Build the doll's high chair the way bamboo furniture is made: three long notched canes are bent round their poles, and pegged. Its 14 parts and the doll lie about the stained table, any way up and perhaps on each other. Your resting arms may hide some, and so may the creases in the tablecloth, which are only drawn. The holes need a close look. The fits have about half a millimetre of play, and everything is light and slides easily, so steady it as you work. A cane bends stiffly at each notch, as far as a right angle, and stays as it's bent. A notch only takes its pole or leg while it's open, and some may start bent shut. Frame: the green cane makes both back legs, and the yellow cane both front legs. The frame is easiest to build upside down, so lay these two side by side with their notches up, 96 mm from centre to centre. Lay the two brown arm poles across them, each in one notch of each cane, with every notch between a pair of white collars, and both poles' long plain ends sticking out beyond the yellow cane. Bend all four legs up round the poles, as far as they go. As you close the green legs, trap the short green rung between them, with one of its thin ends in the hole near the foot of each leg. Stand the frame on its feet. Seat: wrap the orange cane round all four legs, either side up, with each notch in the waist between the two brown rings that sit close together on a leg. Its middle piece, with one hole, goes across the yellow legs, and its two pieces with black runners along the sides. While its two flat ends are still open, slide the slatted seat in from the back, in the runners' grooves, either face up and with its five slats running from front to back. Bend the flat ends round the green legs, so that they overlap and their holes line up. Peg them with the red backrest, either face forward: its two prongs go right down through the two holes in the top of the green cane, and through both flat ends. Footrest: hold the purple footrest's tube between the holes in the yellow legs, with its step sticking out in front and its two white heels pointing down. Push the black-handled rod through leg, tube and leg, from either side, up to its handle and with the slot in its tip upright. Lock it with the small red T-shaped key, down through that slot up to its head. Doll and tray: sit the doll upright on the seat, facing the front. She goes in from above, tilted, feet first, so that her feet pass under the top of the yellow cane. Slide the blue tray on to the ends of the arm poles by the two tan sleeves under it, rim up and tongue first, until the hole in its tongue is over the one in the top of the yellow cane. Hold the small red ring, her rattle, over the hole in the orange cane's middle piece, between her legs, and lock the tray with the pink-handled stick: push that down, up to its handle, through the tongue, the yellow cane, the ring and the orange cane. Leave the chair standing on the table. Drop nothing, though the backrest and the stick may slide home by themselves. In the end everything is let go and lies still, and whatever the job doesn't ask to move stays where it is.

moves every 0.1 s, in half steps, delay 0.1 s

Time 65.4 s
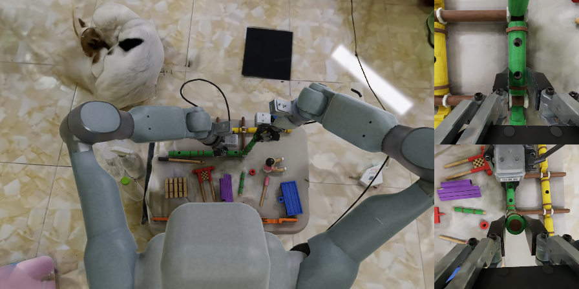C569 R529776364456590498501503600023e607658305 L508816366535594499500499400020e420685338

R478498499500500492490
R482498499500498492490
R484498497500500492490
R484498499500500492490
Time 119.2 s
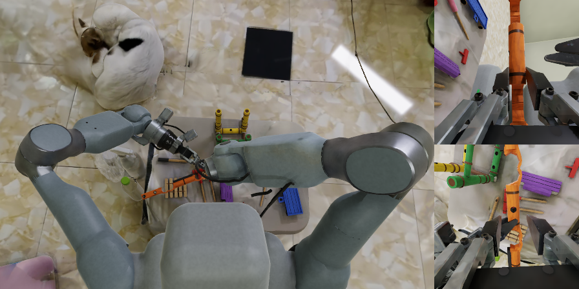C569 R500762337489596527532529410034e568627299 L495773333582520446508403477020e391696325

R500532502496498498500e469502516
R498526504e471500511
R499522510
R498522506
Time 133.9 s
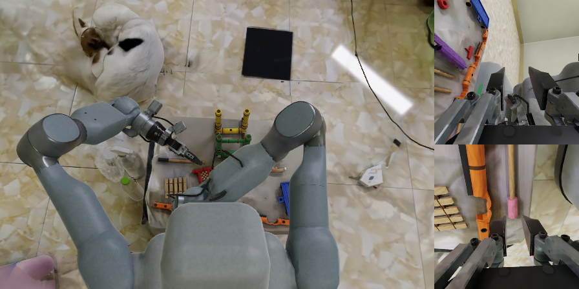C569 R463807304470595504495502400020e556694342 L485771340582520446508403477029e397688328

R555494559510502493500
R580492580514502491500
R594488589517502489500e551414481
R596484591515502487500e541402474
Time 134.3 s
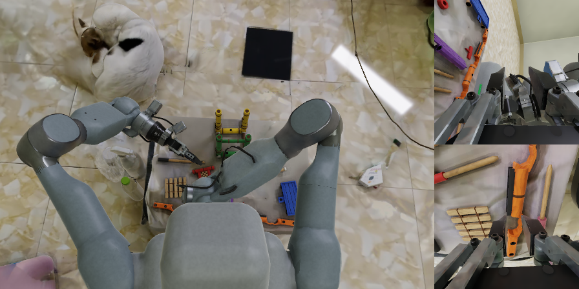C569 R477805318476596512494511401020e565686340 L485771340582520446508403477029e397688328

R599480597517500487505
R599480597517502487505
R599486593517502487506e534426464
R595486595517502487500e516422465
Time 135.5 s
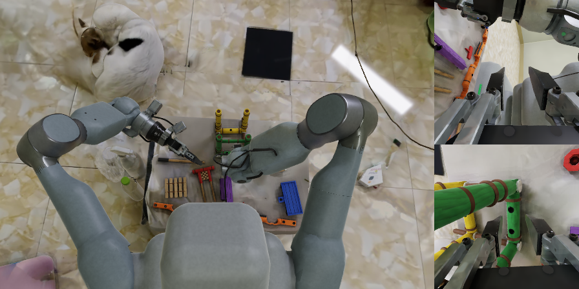C569 R517806362500590544499544410031e568664333 L485771340582520446508403477029e397688328

R502504500
R502504500
R502504498
R502504498
R502504498
R500504498
R500504498
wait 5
R502512506
R501520510
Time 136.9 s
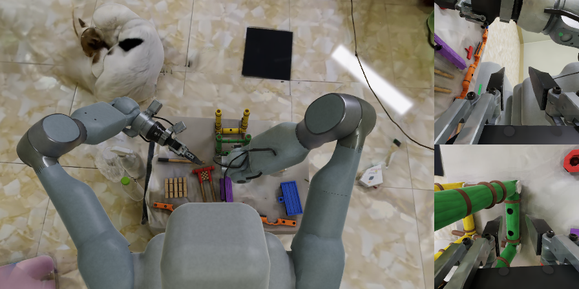C569 R518807363500590544499544410031e567666334 L485771340582520446508403477029e397688328

R499522510
R500518508
R500510504
R500510502
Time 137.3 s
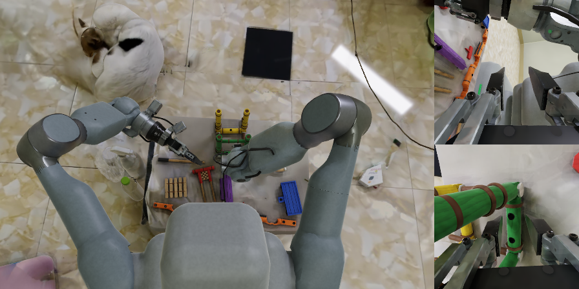C569 R518811364501590544499544410031e566668335 L485771340582520446508403477029e397688328

R498512504
R498514506
R498512506
R498510504
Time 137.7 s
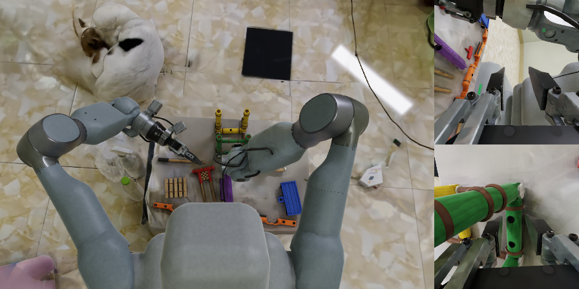C569 R518813365500590544499544410031e566670336 L485771340582520446508403477029e397688328

R498504502500500502479
R498502500500500502479
R500502498500500502485
R500500498500500500490
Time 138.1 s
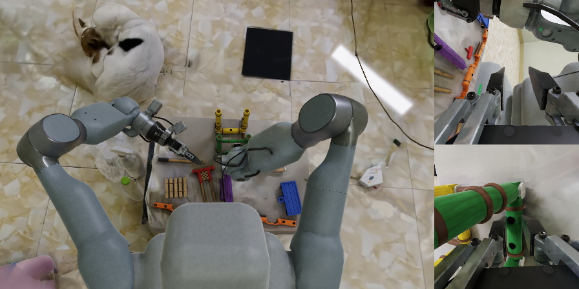C569 R518813366500590544499544410020e566670336 L485771340582520446508403477029e397688328

R500500498500500500490
R500500498500500500490
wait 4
R500492498
R500482498
R496458506504502504490
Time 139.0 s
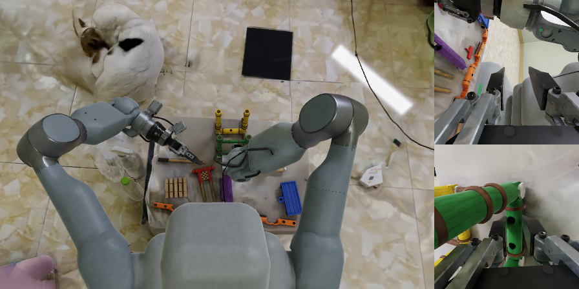C569 R518813365500590544499544410020e568669335 L485771340582520446508403477029e397687329

R491440514507504510490
R480436535521512529490 Le510492504
R470438549530520544490e575510480 Le512490507
R472446545532522548490e575534486 L499500512508498498500
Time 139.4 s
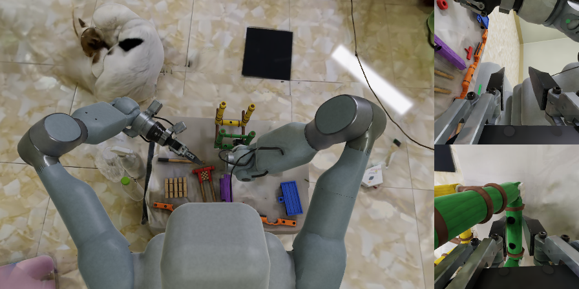C569 R515800372488582556481554418020e577668332 L486771340582520446508403477029e397687328

R468450540532522550490 L501498524516494497500
R470452539530522550490 L503492550532484492500
R468452540532522548490 L507486566547478484500
R470452543532522548490 L506484574553474483500e432512451
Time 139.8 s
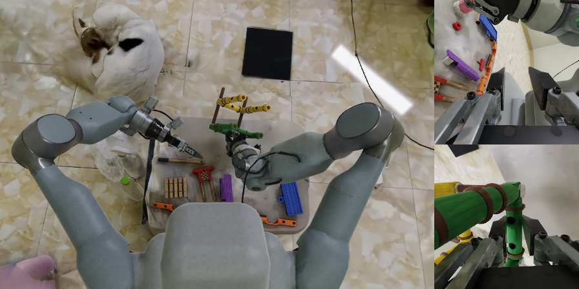C569 R508789381473557578448559438020e588679331 L486771350588526460506411455029e392686325

R470454543530522550490 L508484577555474483500e434522451
R474452549532524550490 L510480575555474479500
R472452549532522550490e496606510 L512484573553476481500
R470456545532522548490e490610507 L508488573553476483500
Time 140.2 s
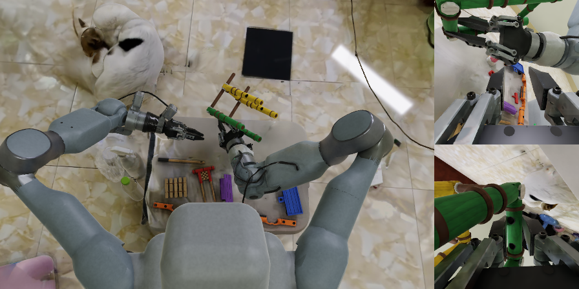C569 R502778390471526592420547462020e589696333 L488768367596525489508436424030e382690317

R476458547530522546490 L506488572553476483500e473542479
R476472533520514533490 L506490572551474483500e479550483
R487480523513510521490e497568490 L506488574553474481500
R493488514507506510490e517556483 L506490570551476483500
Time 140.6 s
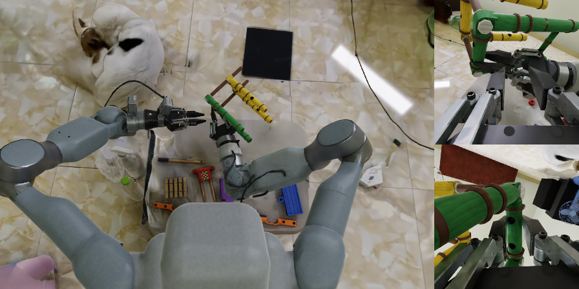C569 R497771397478504597407530478020e586712334 L489765384598511516518470406030e379698314

R504500506 L504494570549476484500
R500496504 L504498548535484490500e504558500
R498494504e519526483 L502502530518490495500e497554490
R500494502e519524483 L497496520508492494500
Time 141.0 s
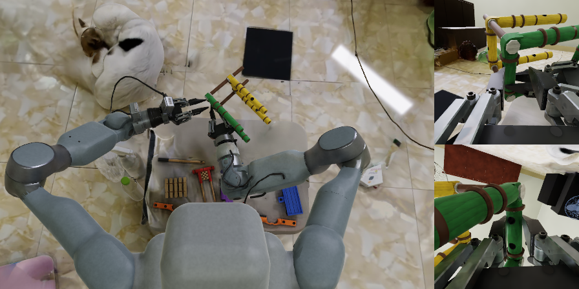C569 R497771397479503598407529479020e588718331 L491765395596498529529493404030e380707315

R504500502 L498498506
R498496502
R498496502
R498496502
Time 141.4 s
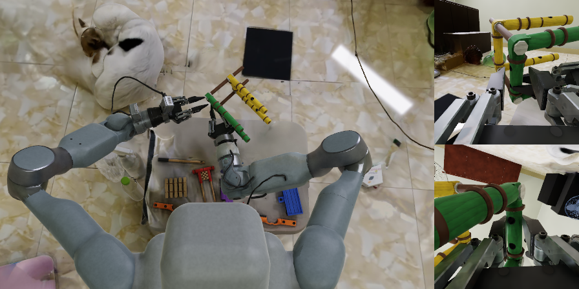C569 R498771398480503598406529480020e590721330 L490764396595496530530494405030e380709315

R498496502
R498496502
R498496502
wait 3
L514502505
L524502507
L528502503
L520502503e498528494
L510502503e493532486
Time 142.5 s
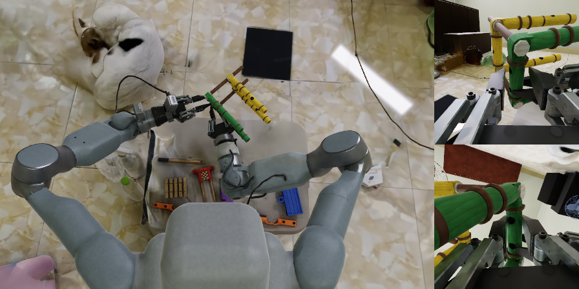C569 R498771398480503598406529480020e590721330 L495765397596497529529495404030e381711316

L506498506
L512500507
L518500505
L518500505498502502500e502522496
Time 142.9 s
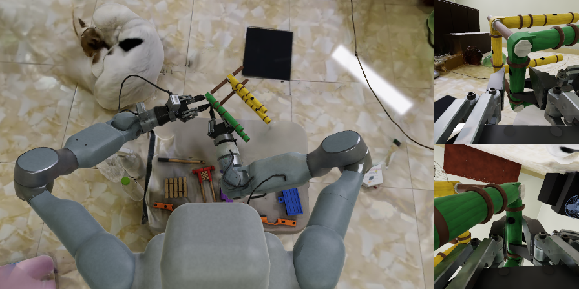C569 R498771398480503598406529480020e590721330 L497765398595496530530494405030e381715315

L512500505e497526490
L502496504500498498480
L500500502500498498480
L502500500500500500486
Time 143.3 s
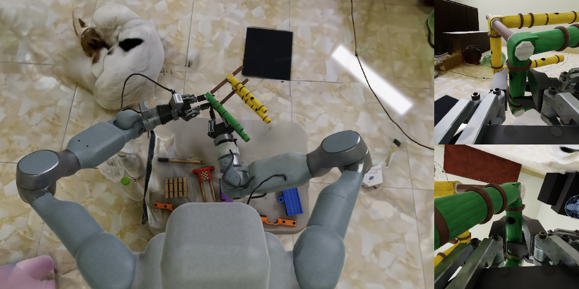C569 R498771398480503598406529480020e590721330 L498765398595496530529494405020e381718314

L502500500498500500490
L502500500498500500490
L502500500500500500490
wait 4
R500500500500500500514
R500500500500500500511
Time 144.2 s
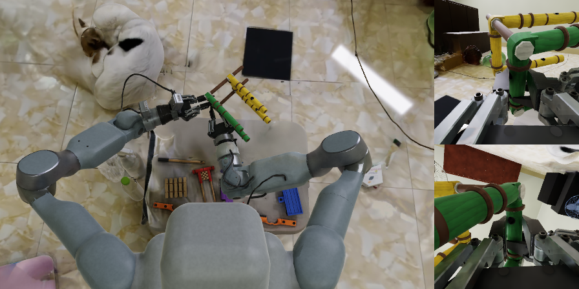C569 R498771398480503598406529480022e590721330 L498765398595496530530494405020e381718314

R500500500500500500508
hold
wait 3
R503502488
R505502480
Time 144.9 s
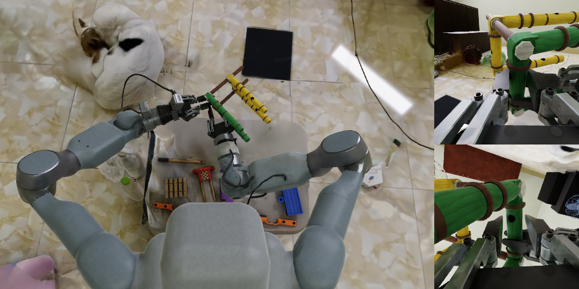C569 R498770397480502598406529480030e591722329 L498765398595497530529494405020e381718314

R510504458e531536472
R515504441e542550458
R494484430 Le495516490
R467452430 Le495520488
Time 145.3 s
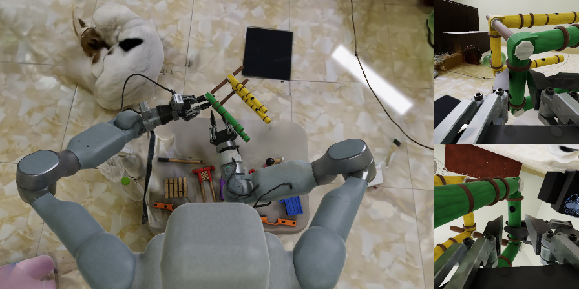C569 R500769387481502598407530481030e594728325 L499765398596497529529494405020e381718314

R468460456e509546472 L496496500500500508490
R491492484e516542469 L496494498501502520490
R497478488480502495500 L498480498504504540490
R483446477464500492500 L498476496505506556490
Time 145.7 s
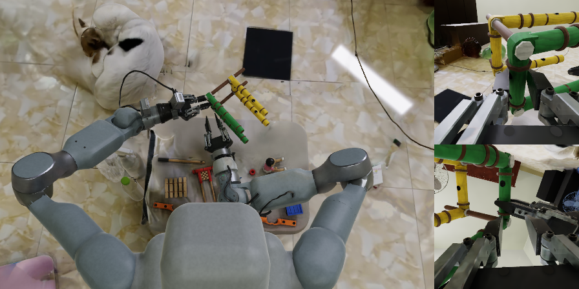C569 R496765381481511598407531479030e596732322 L497767398595514528529498404020e378715312

R485408483454498494500e512470505 L500468498506504532490e484454491
R500410494444498491500e511454511 L504478498504502506490e494494494
R518400503442500493500 L497500490501506528490
R528394505440500489500 L491490486505512556490
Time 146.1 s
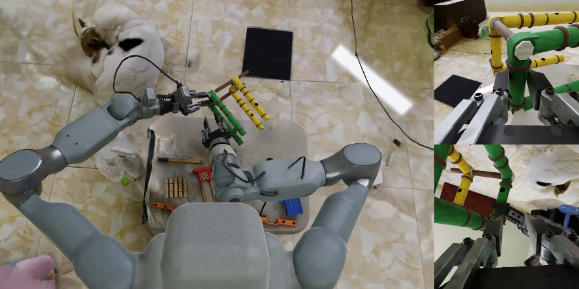C569 R495753378482549585410526466030e597720324 L497766396590536525525505403020e377703312

R550378507435500485500e524296507 L495456488513518561490
R568364507427500484500e527288483 L497462480513522559490
R592354505429502486500e536294454 L491476472511526559490e533432526
R608346503438512493500e526182375 L488476469511530559490e541432528
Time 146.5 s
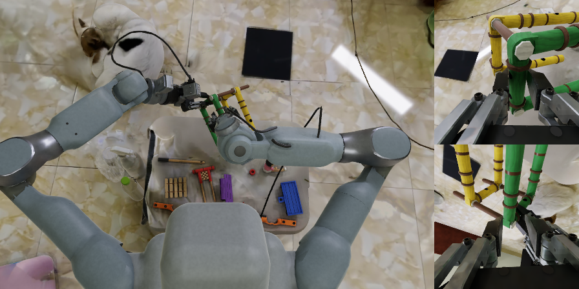C569 R505740377490581558413522456030e599687322 L494760392568571516503519402020e380689315

R556390501460504498500e480160349 L497478484508518530490
R563414513478506499500e413142287 L502484500506504506490
R613424520486508495500e304150220 L481502481505516522490
R669420523486512493500e248218217 L476496459510536543490
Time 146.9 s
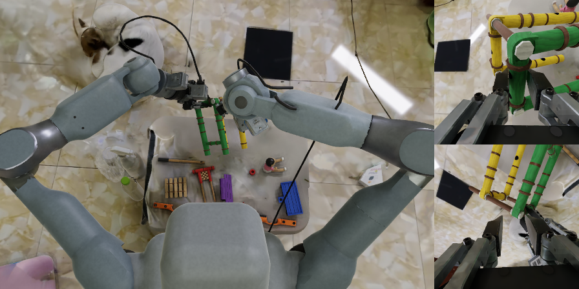C569 R507731375488591541416513448030e593644302 L491758388555583511486522403020e386680318

R717428523502516498500e343310242 L479484449516548543490
R757428523518518503500e440386263 L473488445516552535490
R752470513544518510500e536458294 L467500440517556521490
R699536492559512515500e613526360 L467506438520562509490
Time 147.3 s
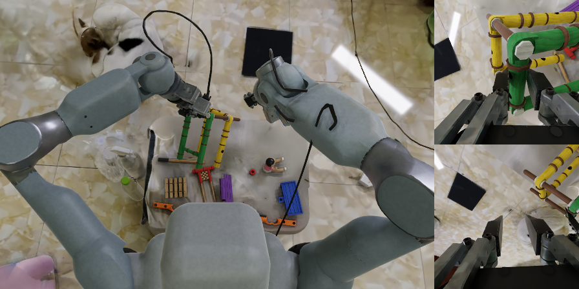C569 R541722383490582556413520455030e584624276 L487756377536593505445526421020e388673317

R602610463553504519500 L465514448522558493490e434538455
R550628468553500519500 L470518456523556479490e423562446
R532640468553500519500 L477522471522550467490
R526652467553502521500e620676652 L483522483522546461490
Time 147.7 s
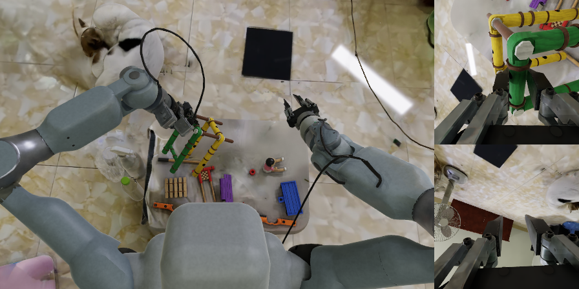C569 R557740382482544588411530466030e606639271 L482758369550587504423546457020e377680308

R520662469549502520500e631756645 L482524503524538457490
R519660479559504523500e618820614 L483524515522534453490
R523640481551506521500e582790572 L487526529526522451490
R529606477531508516500e557710517 L503522520512512469490e539396526
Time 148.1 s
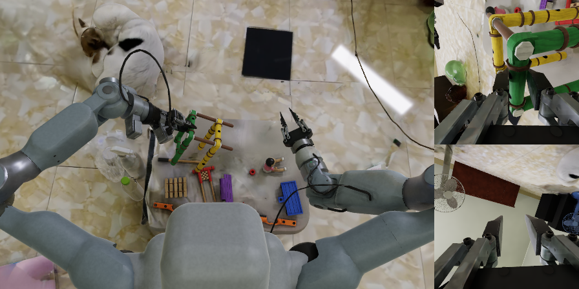C569 R556759382476514596409531473030e622671290 L481761372576564504436576489020e371687301

R531572478514508509500e539628478 L490512503497508490490e591300557
R523556489508506504500 L473510523511516481490e593348571
R500518500510500503500 L443520559524516463490e557466559
R504524496e513534475 L448532571527518447490e539564568
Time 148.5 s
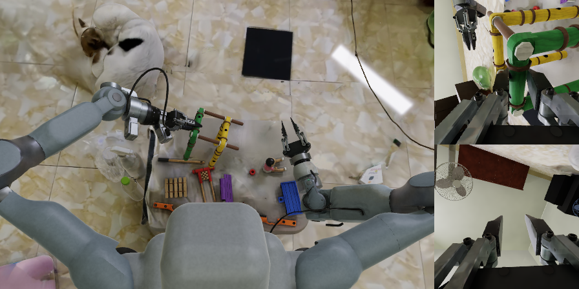C569 R560770379479503598407529479030e628694292 L483762374586551500449586499020e378678309

R502504500e520526457 L468546548518514457490e535578566
R506502500 L477562527509510472490e533568556
L483550511500502494490
R502504498e504506490 L494516508
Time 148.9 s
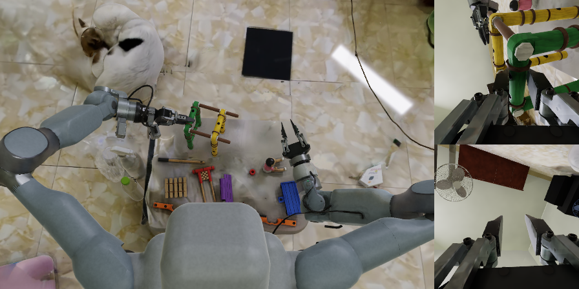C569 R559770379479503598407529479030e630697288 L479770380594534497467594509020e384685317

R502504498e504506490 L498498504
hold
hold
hold
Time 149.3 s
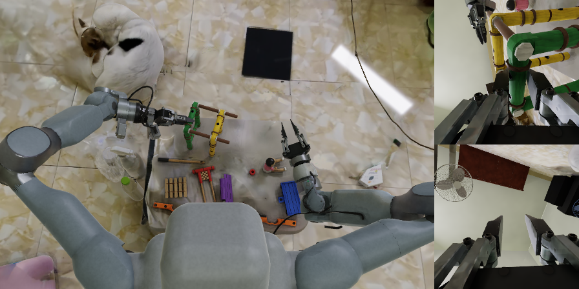C569 R560770379479503598407529480030e630698288 L479770380594534497467594509020e384686318

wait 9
L500506500
L500512498
L500512496
L502512496e523484517
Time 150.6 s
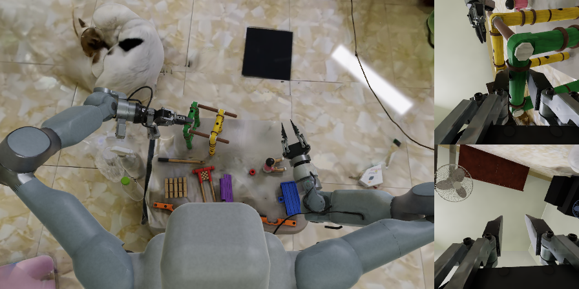C569 R560770379479503598407529479030e630698287 L479771380594534498467594509020e385685319

L502514498e529480521
L498516496
L496514500
L500512500
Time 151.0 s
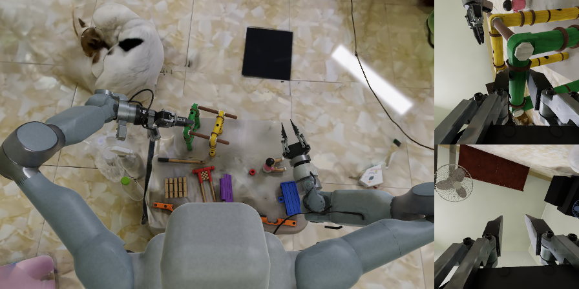C569 R560770379479503598407529479030e630698287 L479773380594533498467594510020e388684321

L502514498e523488517
L502510496e523486515
L498510496
L496508496
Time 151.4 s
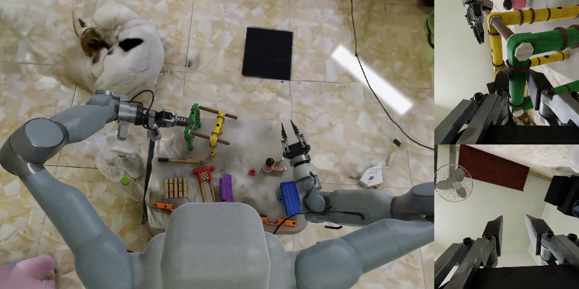C569 R560770379479503598407529479030e630698287 L479774381595532498468594510020e391683323

L500500500500500500490
hold
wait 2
L500502500500500500514
L500502500500500500510
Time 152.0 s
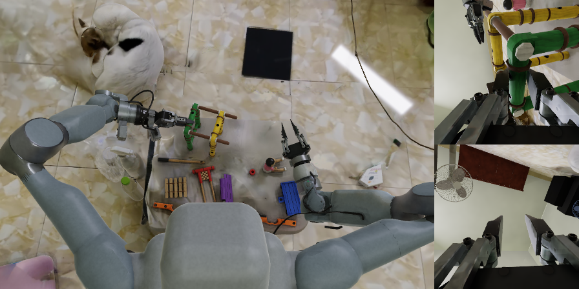C569 R560770379479503598407529479030e630698287 L479773381595532498468594510022e391683323

L500502498500500500507
hold
hold
hold
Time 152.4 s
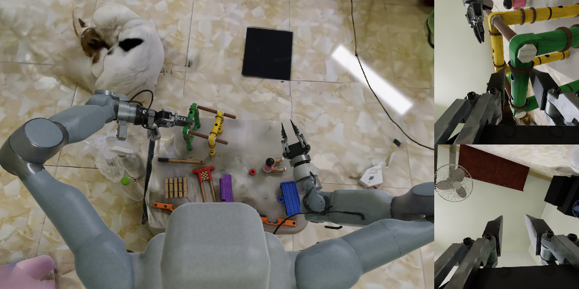C569 R560770379479503598407529479030e630698287 L479773381595532498468594510029e390683323

L492500498
L484496499
L476492501
L472492503e510482503
L474494503e516480507
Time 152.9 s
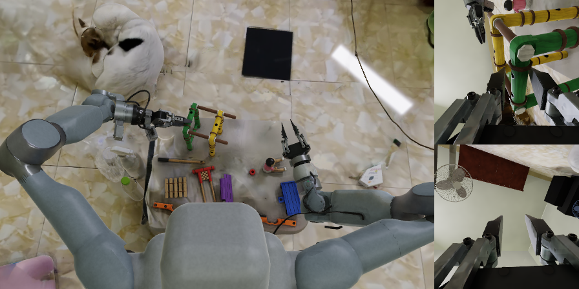C569 R560770379479503598407529479030e630698287 L475772380595531498469595510029e390682322

L480498503
L482496503
L488498501
L488498501
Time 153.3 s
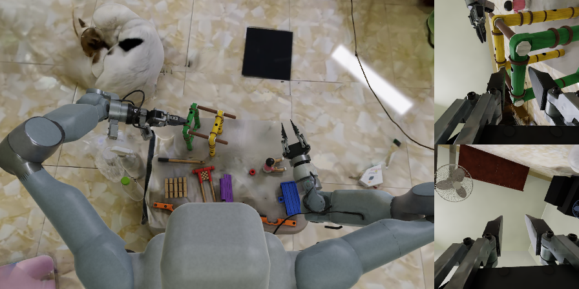C569 R560770379479503598407529479030e630698287 L472771381595532498468594510029e391679322

L486496501e512488507
L484496501e514486507
L490500501
L494502502
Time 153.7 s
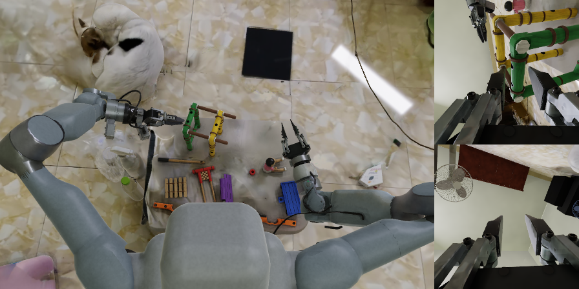C569 R560770379479503598407529479030e630698287 L470770381595532498468594510029e392678323

hold
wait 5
L486498499506506504500
L472494497512512507500
L458492490525524513500
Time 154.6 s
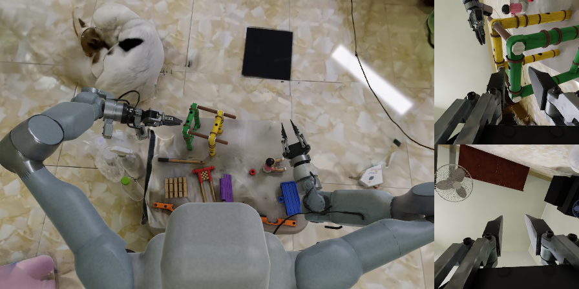C569 R560770379479503598407529479030e630698287 L467770380594535494466593515029e392676322

L449496477535534520500
L470508460539538522500
L493520444541538522500
L524532417539540520500e489458471
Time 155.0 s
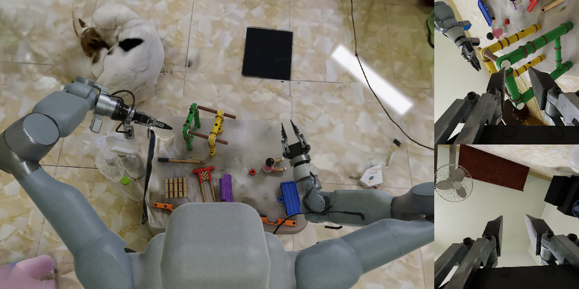C569 R560770379479503598407529479030e630698287 L460773371583553483461577550029e393670320

L543540406539542520500e492458470
L563540399535540516500
L571540397531536516500
L571544395529534515500
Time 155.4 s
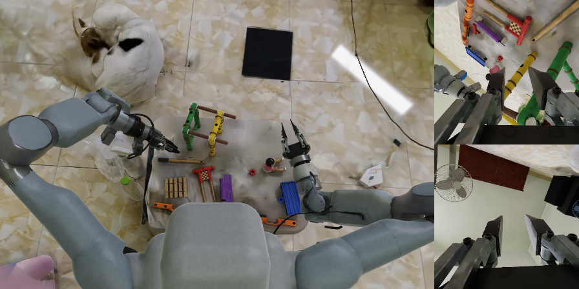C569 R560770379479503598407529479030e630698287 L470784353567571479468553579029e394662317

L573544396527534515500
L573544394527534515500
L573546394527534515500
L572546391527534515500e559494531
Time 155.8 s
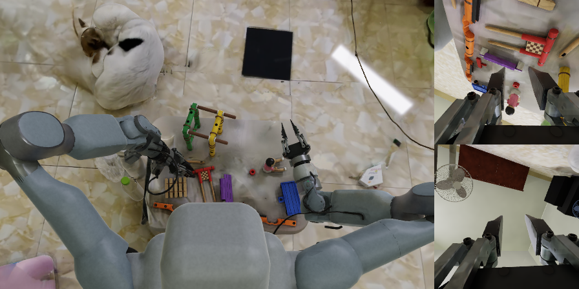C569 R560770379479503598407529479030e630698287 L483795335552584484483529594029e404657320

L570548389527536515500e570506542
L564546389527536517500
L558546391529536517500
L540532414519528513500
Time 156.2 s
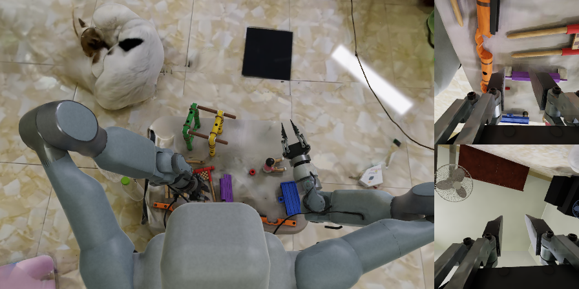C569 R560770379479503598407529479030e630698287 L496806317537593495504504600029e418658327

L523518435510520508500e519546529
L509508474506510504500e483536515
L511500483
L504498496
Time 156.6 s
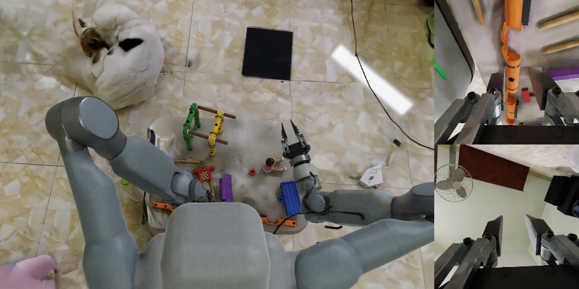C569 R560770379479503598407529479030e630698287 L498808309533594495513500599029e424663332

hold
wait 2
L500498494506500498500
L501498490510500499500
L499500486e480520503
